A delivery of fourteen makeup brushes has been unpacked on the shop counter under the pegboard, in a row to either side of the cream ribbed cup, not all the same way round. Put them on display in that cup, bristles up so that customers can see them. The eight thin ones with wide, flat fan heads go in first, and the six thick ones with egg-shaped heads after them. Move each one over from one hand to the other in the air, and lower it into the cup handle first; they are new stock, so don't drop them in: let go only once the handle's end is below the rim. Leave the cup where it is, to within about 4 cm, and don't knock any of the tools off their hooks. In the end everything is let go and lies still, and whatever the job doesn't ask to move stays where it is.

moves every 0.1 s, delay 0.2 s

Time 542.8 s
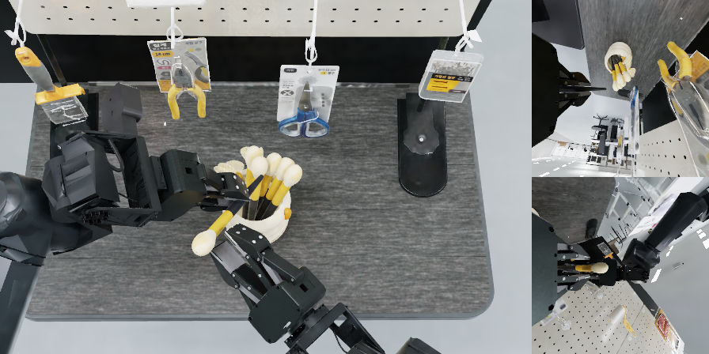C567 R491710321433492573546418534031e599702233 L494719337572567518564426519012e420701260

R495500509
R495500508
R496500507
R495500507
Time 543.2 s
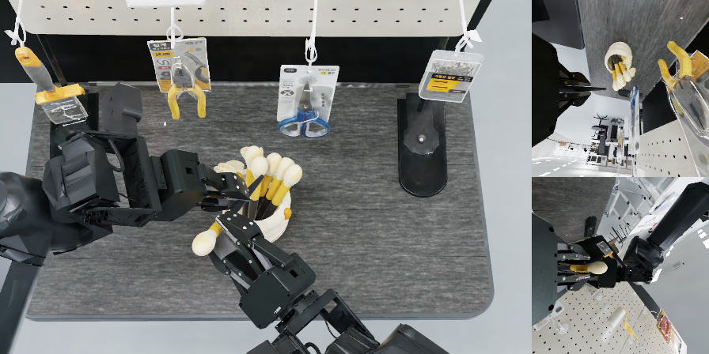C567 R489710325433492574546418534031e596703236 L494719337572567518564426519012e420701260

R496500506
R497500504499500500469
R499500502499500500469
R500500502500500500480
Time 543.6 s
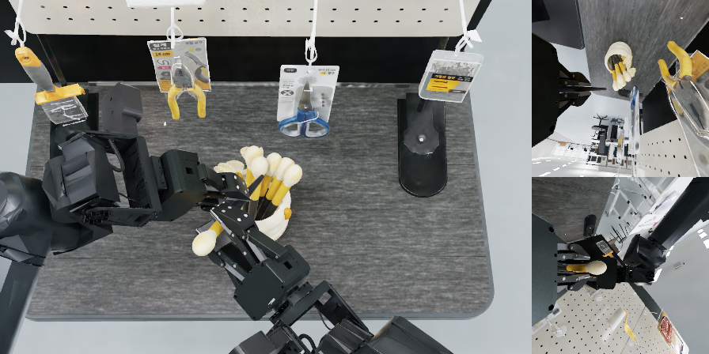C567 R487710327433492573546418534020e594704237 L494719337572567518564426519012e420701260

R500500501500500500488
R500500501500500500488
R500500501500500500488
hold
L499499500500501499529
L497497499500501499529
R501500504496501502490 L484492498500500500523
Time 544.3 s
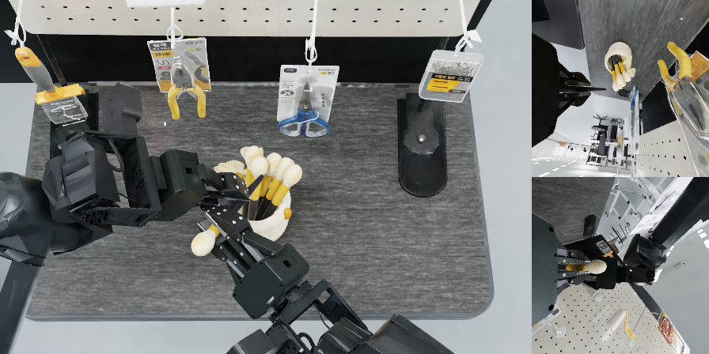C567 R487710327433492573546418534013e594704237 L495719337573566517564425519016e419701260

R503499507492502505490 L472487498500499501507
R504497509491503506490 L464486496
R504497508490503507490 L464487493e467487492
R504496508490503507490 L464488492e465484491
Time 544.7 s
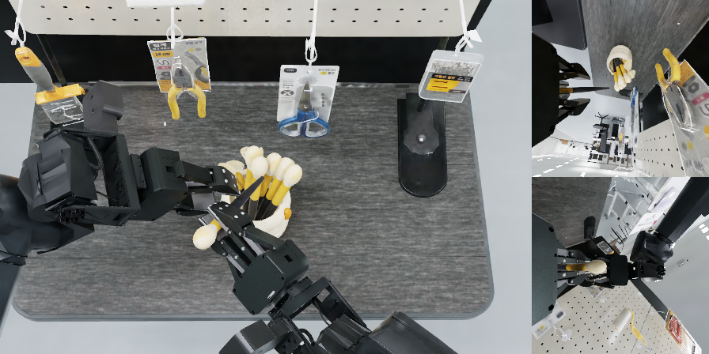C567 R488711330435496576551424541013e593704237 L486714335573566517563425519039e413699259

R503497505494502504490 L475495495
R503497506494502504490 L478495492
R504498508492503506490 L472492488
R504496509491504507490 L464490488
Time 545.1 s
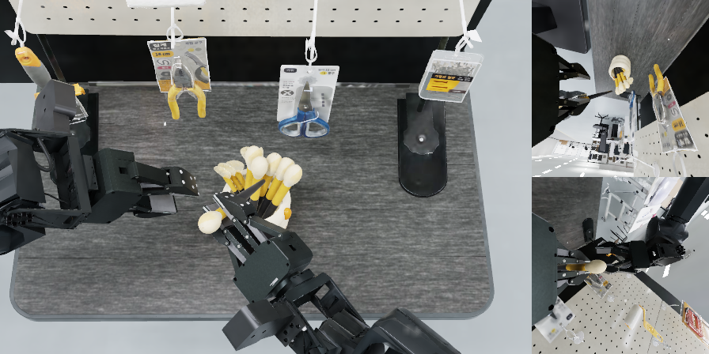C567 R489710332437501578558434547013e591706236 L476710332573566517563425519039e403694255

R503498505494502504490 L477495493e477486491
R503497507492502506490 L490499498e486489497
R506497511487504509490 L497502499
R507495514485505511490
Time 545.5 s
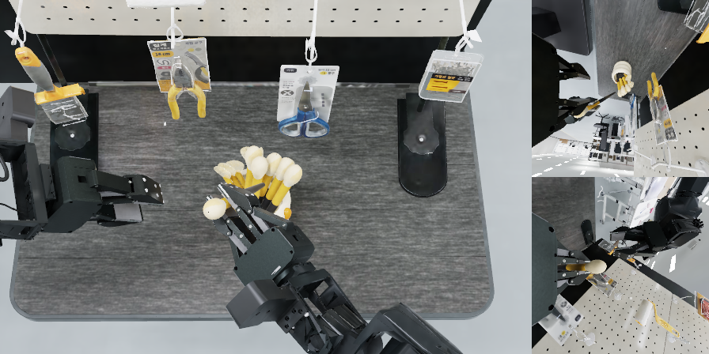C567 R490710335440505580565445553013e589707236 L467707329573566517563425520039e396691252

R507494514485505511490
R507495514485506510490
R506494514485505510490
R506494514485505511490
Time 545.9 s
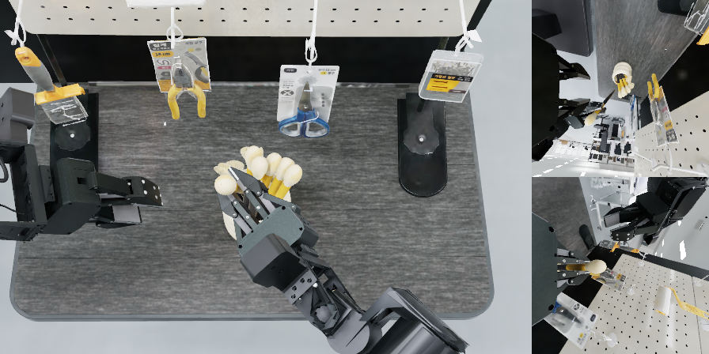C567 R493709341444515582575468557013e584709236 L467707329573566517564425520039e395691252

R508494515486505511490
R508507514487505510490
R508521514487505509490 Le496495501
R505535508491503505490 Le496495501
